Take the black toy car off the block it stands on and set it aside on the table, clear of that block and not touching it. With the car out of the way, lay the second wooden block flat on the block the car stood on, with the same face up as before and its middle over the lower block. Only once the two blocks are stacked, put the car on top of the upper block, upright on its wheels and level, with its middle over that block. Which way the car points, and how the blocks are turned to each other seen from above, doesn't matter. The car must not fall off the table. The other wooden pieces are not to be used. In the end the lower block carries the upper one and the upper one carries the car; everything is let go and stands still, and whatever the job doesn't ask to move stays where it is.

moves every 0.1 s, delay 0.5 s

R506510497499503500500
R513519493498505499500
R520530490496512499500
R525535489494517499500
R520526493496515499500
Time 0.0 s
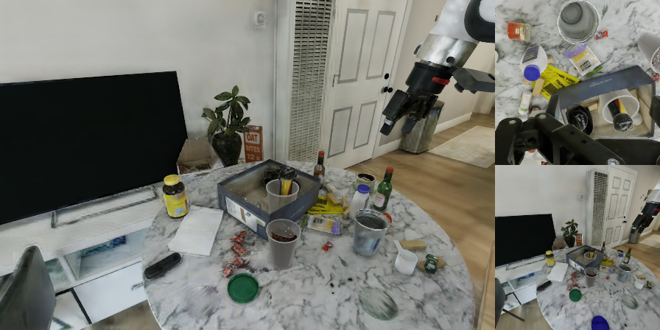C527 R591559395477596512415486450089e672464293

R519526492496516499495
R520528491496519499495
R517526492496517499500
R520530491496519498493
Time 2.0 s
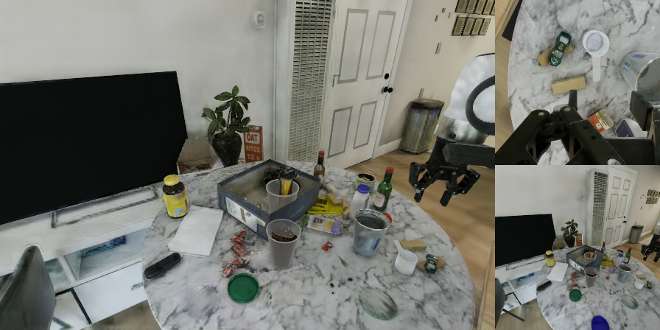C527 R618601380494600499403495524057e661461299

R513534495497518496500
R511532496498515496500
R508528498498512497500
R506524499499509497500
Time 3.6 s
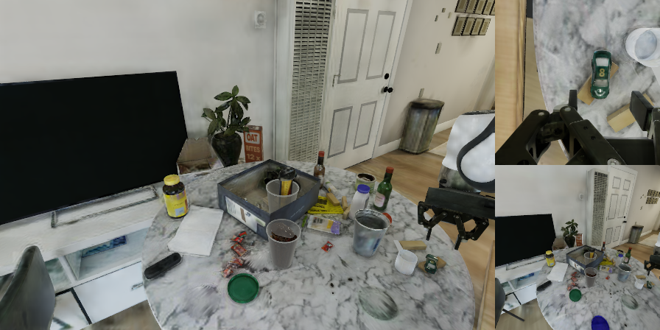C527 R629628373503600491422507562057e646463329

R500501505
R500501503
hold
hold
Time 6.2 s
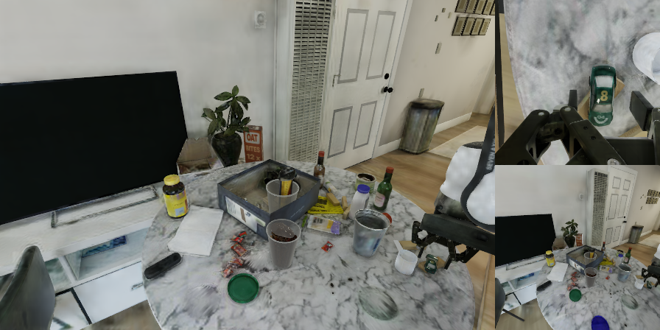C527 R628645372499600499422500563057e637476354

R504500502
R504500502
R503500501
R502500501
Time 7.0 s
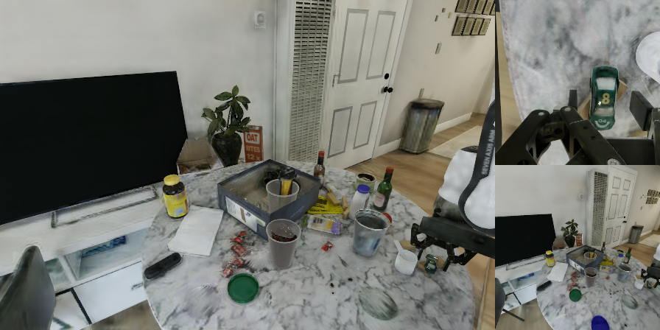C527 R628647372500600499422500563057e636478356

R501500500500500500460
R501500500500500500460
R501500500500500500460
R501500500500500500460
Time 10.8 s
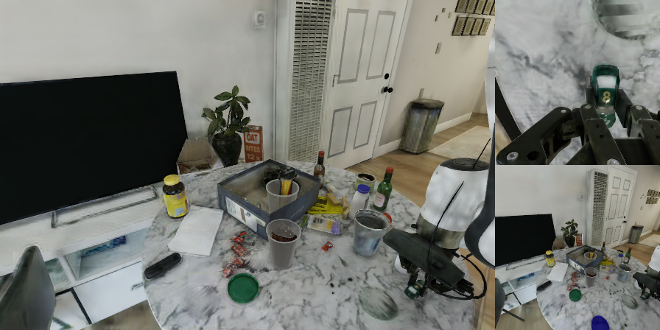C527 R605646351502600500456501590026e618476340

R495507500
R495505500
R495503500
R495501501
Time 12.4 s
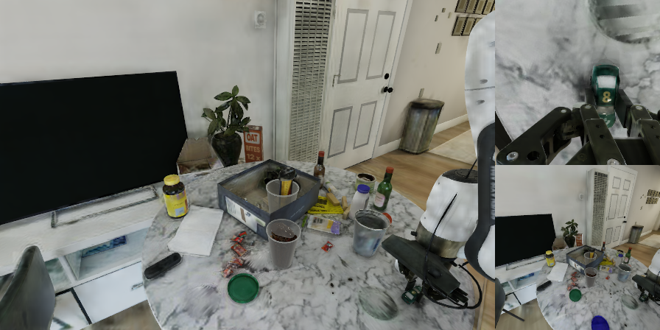C527 R604650351500600501460499591026e613483345

hold
hold
R501499500500500500526
R501498500500500500526
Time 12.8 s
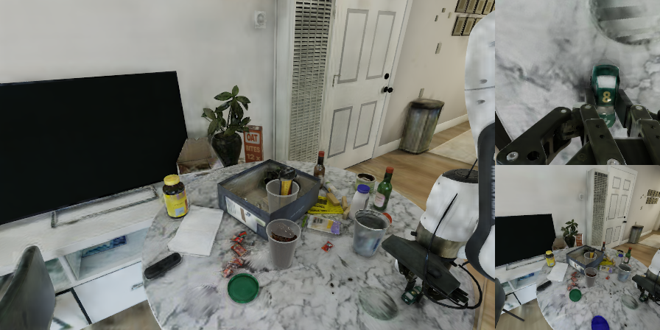C527 R604650351500600501459500591026e613483346

R501497500500500500526
R501496500500500500519
R501489500499500499510
R501482500498500498500
R503471502496501496500
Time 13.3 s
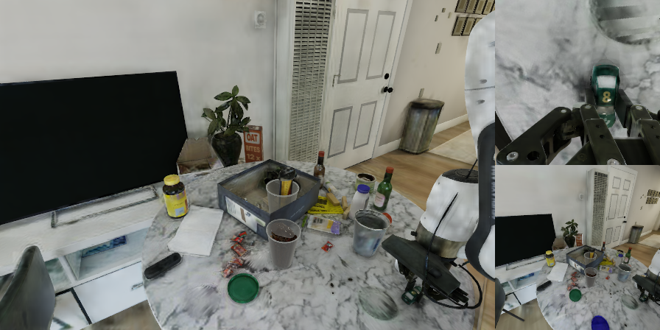C527 R604650351500600501459500591026e613483346

R504461505495503494500
R512453514494506493500
R518448520494509493500
R523457524495511496500
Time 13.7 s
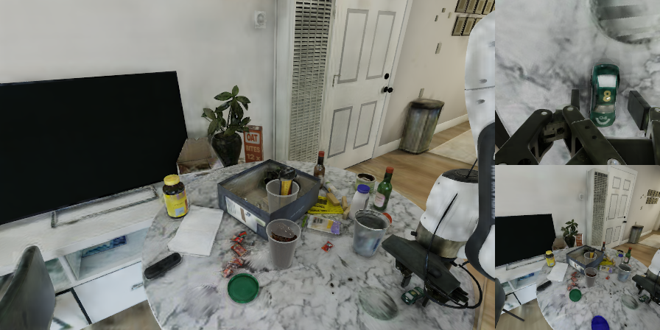C527 R604650351501600500459500591053e614482345

R526468525497511500500
R527480523498511502500
R529489525502510504500
R529493529504509506500
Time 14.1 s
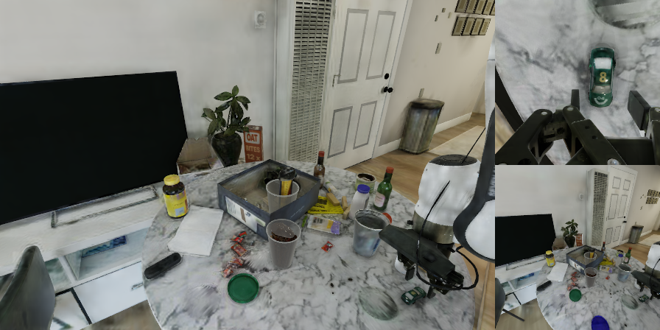C527 R607645352507600495462508592053e620475339

R526495530507509507500
R521495536508509506500
R518496539508509505500
R514498537507508503500
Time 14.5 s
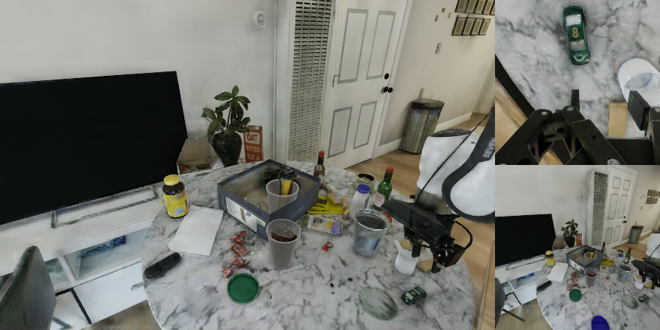C527 R615635363509599491476511596053e632467332

R509500537505507502500
R506502534503506501500
R504504530502505501500
R504504526501505500500
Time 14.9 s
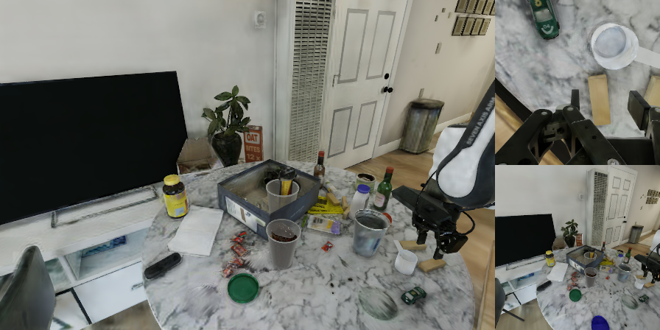C527 R623634373503600495487505599053e636467335

R503504519500503500500
R502505514
R500506510
R500507509499501500500
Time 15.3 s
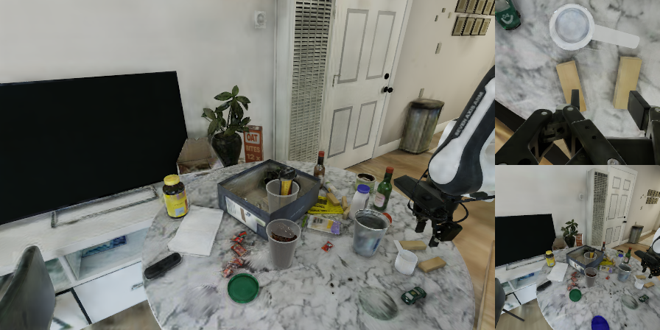C527 R626633384500600500495500600053e638468338

R500507509
R500507510
R500507510499501501500
R499505507
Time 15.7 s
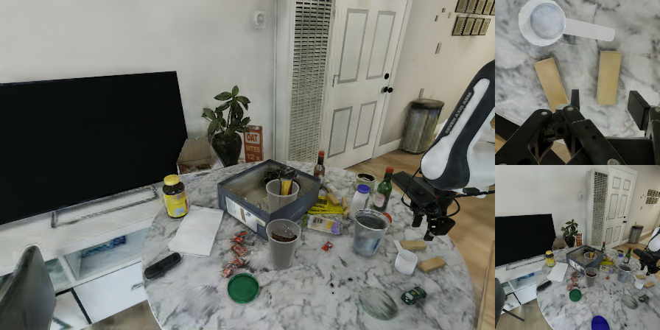C527 R627634389501600501499499600053e637469341

R498504504e492504504
R497502502e492503501
R495501501
R495501500
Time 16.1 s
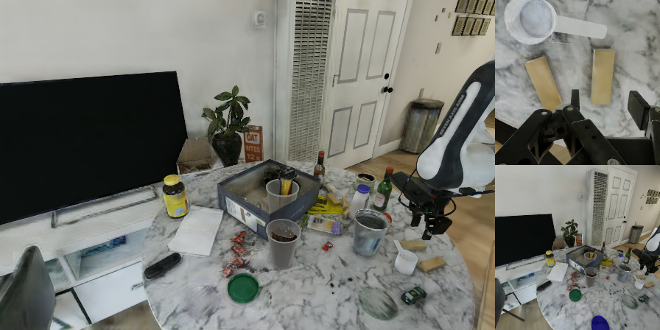C527 R628636392501600501500499600053e636471344

R495501500
R497501500
hold
hold
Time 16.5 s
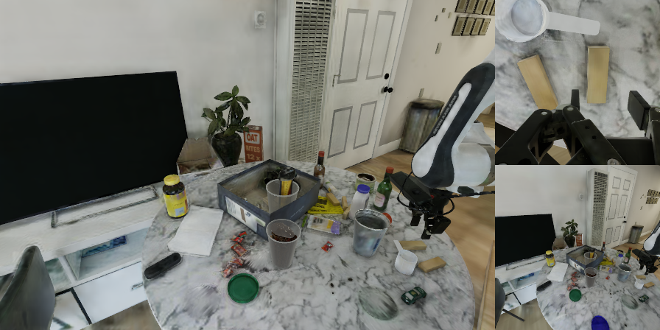C527 R629637393501600501502499600053e635472345

hold
hold
hold
hold
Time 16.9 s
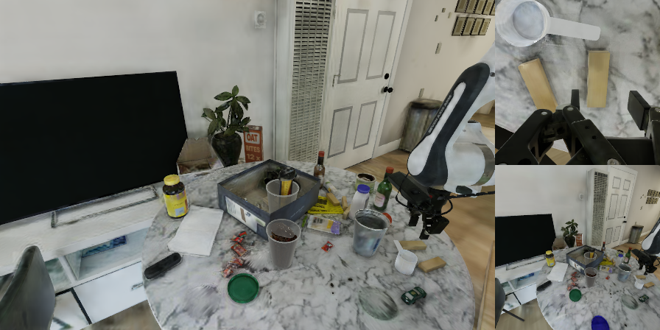C527 R628637393500600500501500600053e634472345

R500510500
R500519500
R500520501
R501523503
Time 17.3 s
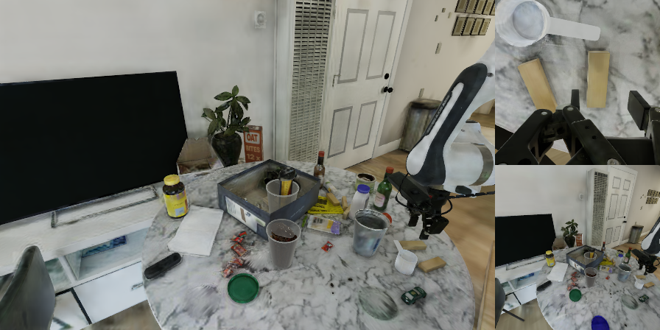C527 R628637393500600500500500600053e633472346

R502522505
R502520505
R502517505
R501513505
R501511505
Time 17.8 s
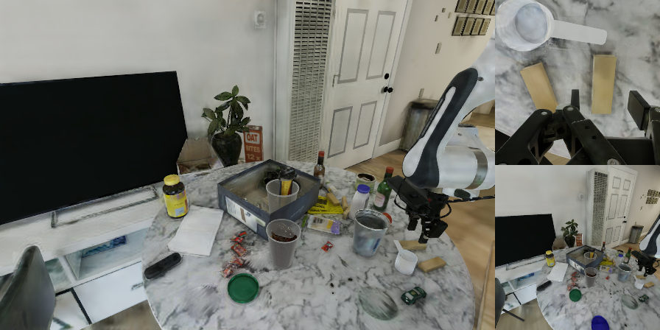C527 R627640392500600498500502600053e633474349

R500509505
R500509505
R500510505
R501508505
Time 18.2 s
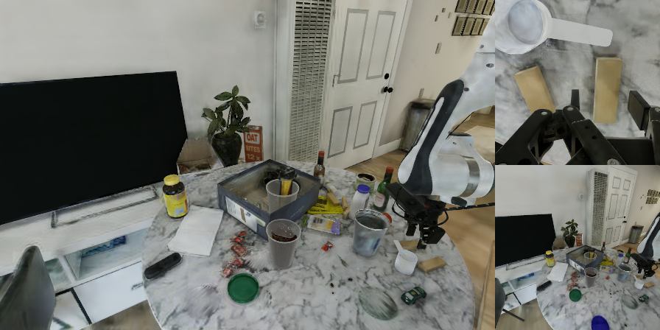C527 R628646392500600498500502600053e632479355

R501506505
R501503505
R500501505
R500499505
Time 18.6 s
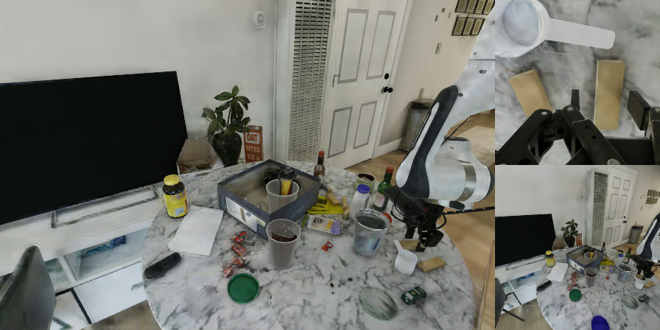C527 R628649392500600498500502600053e632481358

R500499504503499500500
R500499503
hold
hold
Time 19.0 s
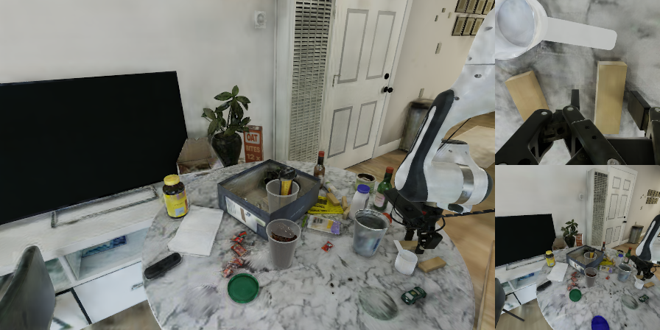C527 R628651392500600497501503600053e633483360

hold
R501499498
R501499498
R501499498
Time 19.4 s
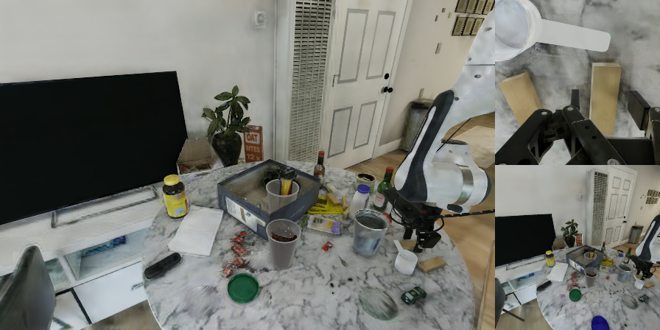C527 R627651394500600500500500600053e633483361

R501499498
R501499498
hold
hold
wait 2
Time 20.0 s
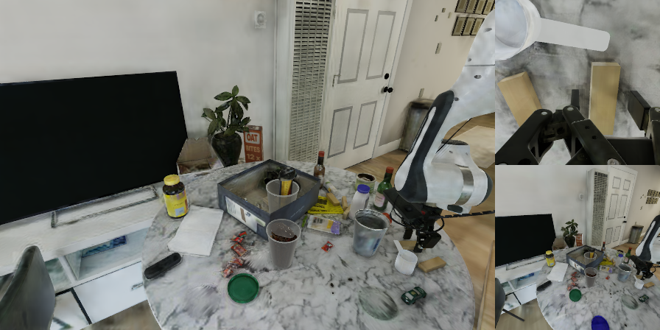C527 R628651394500600500500500600053e633483361

R500499501500500500460
R500499501500500500460
R500499501500500500460
R500499501500500500460
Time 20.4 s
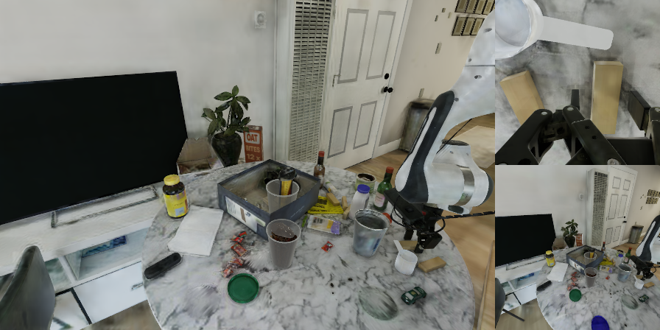C527 R628651393500600500500500600053e633483361

R500499501500500500469
R500499500500500500476
R500499500500500500476
R500499501500500500476
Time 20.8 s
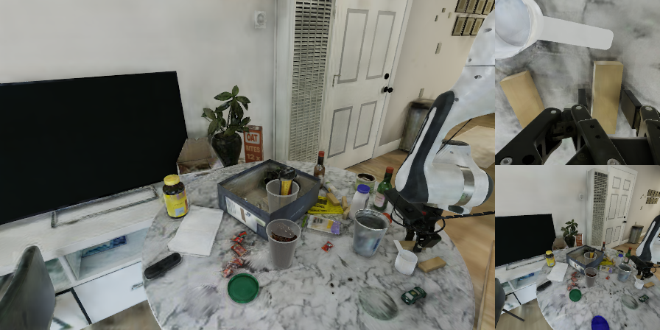C527 R628651393500600500500500600036e633483361

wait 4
R499493499
R499487499
R500477497499498500490
R500469493499496501490
R504464487498493501490
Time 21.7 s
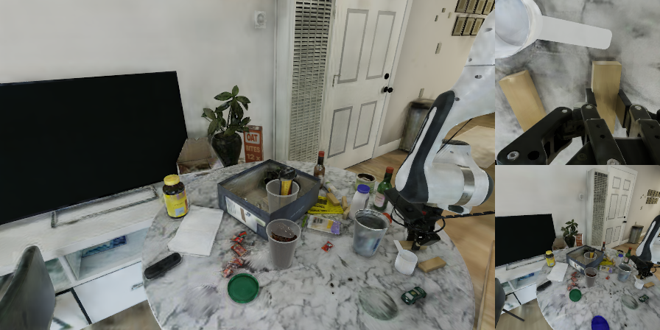C527 R628651393500600500500500600025e633483361

R509461481498490501490
R516470471498488501490
R520479463498486501490
R516489468498490501490
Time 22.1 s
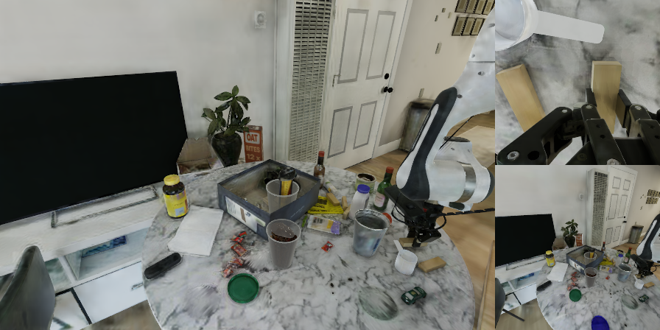C527 R629648395501600501498499600025e633481358

R507495469498490501490
R499497473500491501490
R494499475500491500490
R495499479501493500490
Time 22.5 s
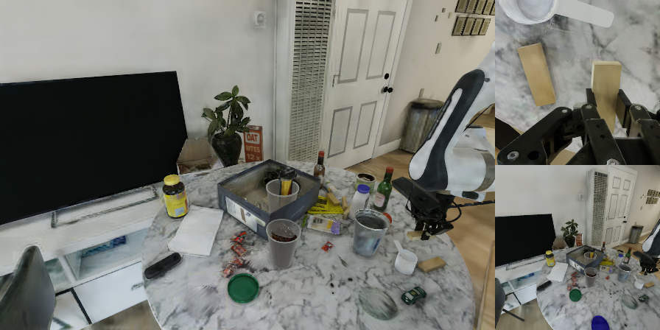C527 R632639391501600501488499599025e635473348

R496502485501494500490
R498505490502496500490
R500507494501497500490
R501509495
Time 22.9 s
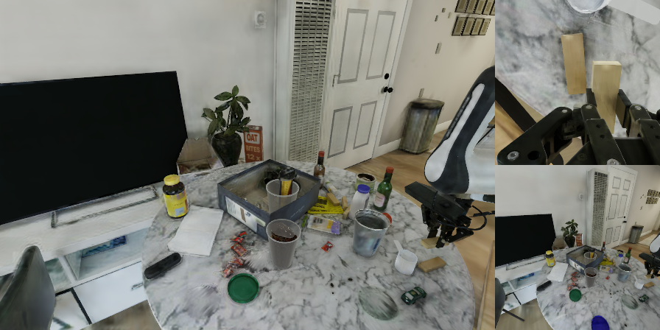C527 R634637383500600499479501598025e639470344

R500512496500498500490
R499514495
R499514495500498500490
R500512496
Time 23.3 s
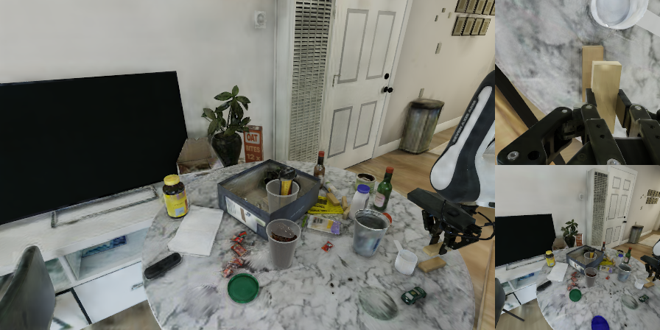C527 R632638377500600499471501596025e640470344

R500510498
R500508499
R499507500
R499506501
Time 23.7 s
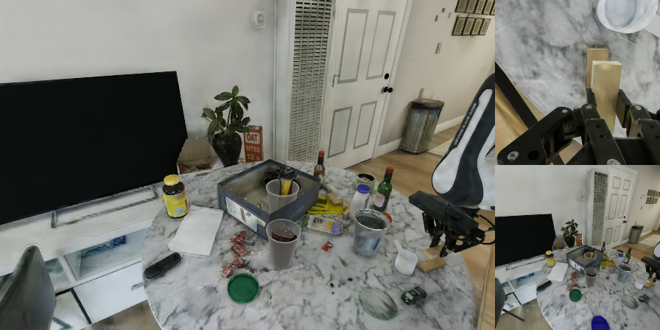C527 R632639375500600499469501595025e640471346

R499506501
R500505501
R499504501
R499503502
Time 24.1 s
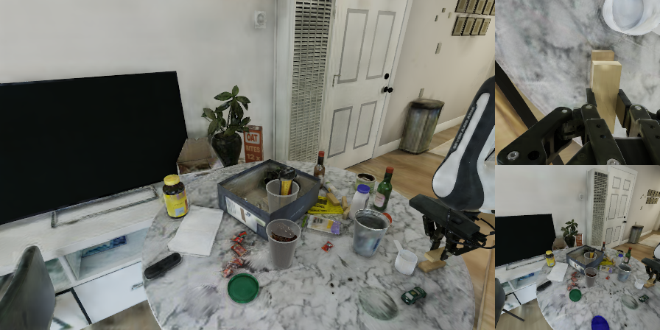C527 R632640374500600499468501595025e641472348

R498502503
R499500503
R499500502
hold
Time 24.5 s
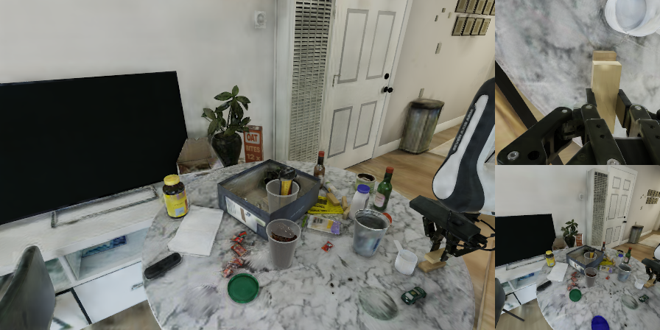C527 R632641374500600499468501595025e641473350

hold
hold
hold
R499503499
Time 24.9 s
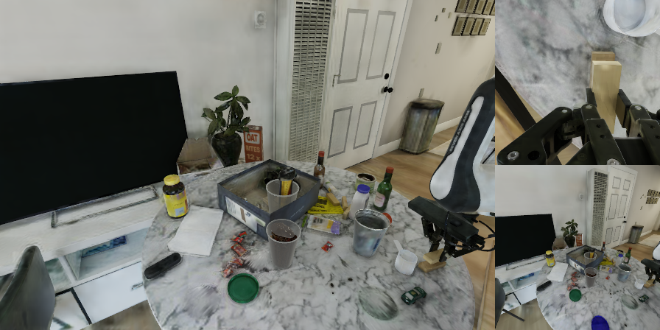C527 R632642375500600499468501595025e641474351

R498506498
R498509499501500500490
R498510499
R498512500
R498512500
R498511501
R498508501
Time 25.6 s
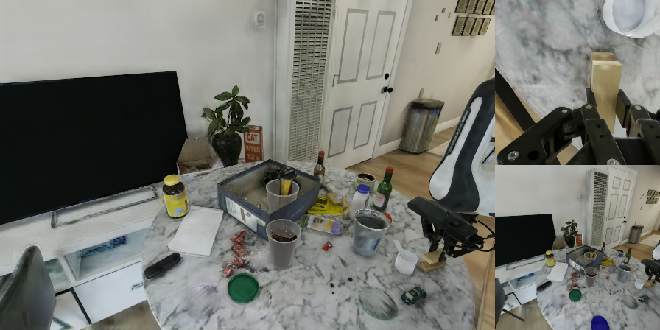C527 R632642374500600499468501595025e640474352

R498505501
R499503501
R499501502
hold
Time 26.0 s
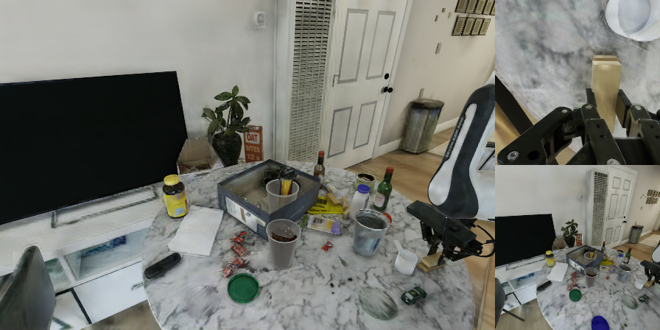C527 R631645374501600500468500595025e640477356

hold
hold
hold
hold
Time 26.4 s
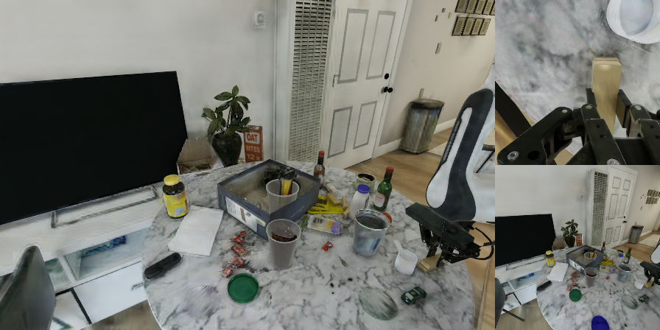C527 R631647374501600500469500595025e640479358

hold
hold
R500499499500501500528
R500499499500501500528
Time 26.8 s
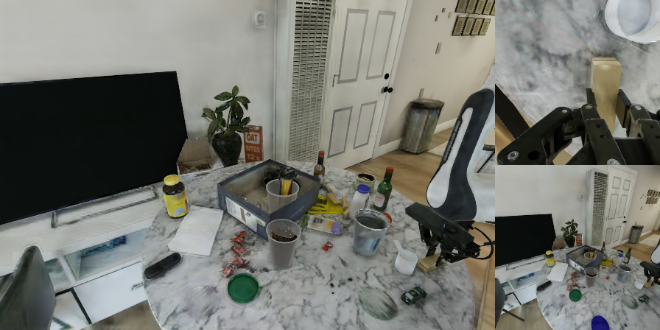C527 R631647375500600500468500595025e641479359

R500497499500501500528
R500496499500500500519
R500488498500500500510
R500481498
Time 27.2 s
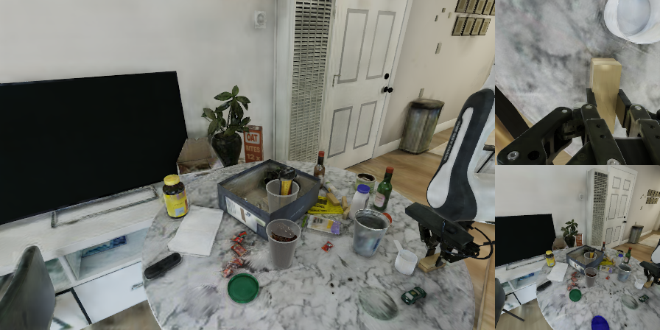C527 R631647375500600500468500595025e641479359

R496469495496499498500
R492460489492498496500
R479458480491497495500e474459409
R463458471491496495500e485462412
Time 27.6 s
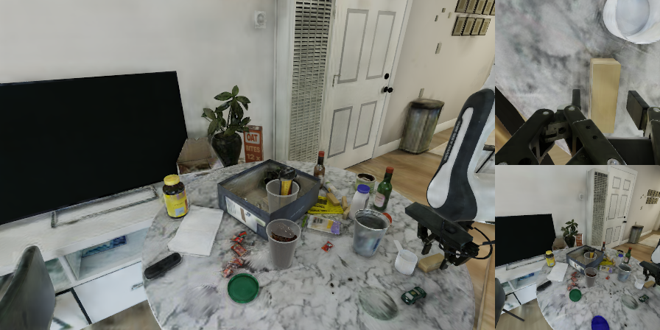C527 R631647375500600500469500595051e641479359

R458463467492496497500e498468426
R453471458493496498500e504475439
R452478452494496498500e507481452
R453485451495496499500
